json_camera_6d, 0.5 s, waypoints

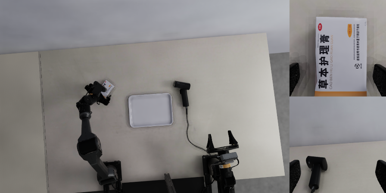R 383 196 1278, -16 -98 11, 98 -15 12, 100. L -251 -29 1499, 29 -30 91, 79 62 -5, 98. Camera 1519, 0 -5 -100
{"right": {"position": [0.383, 0.196, 1.278], "rotation": [0.103, -0.131, -0.986, 0.981, -0.148, 0.122], "gripper": 0.100}, "left": {"position": [-0.251, -0.029, 1.499], "rotation": [0.544, -0.729, -0.415, 0.787, 0.615, -0.050], "gripper": 0.098}}

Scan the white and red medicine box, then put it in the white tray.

{"right": {"position": [0.383, 0.196, 1.278], "rotation": [0.103, -0.131, -0.986, 0.981, -0.148, 0.122], "gripper": 0.100}, "left": {"position": [-0.248, -0.028, 1.504], "rotation": [0.547, -0.730, -0.409, 0.787, 0.616, -0.047], "gripper": 0.077}}
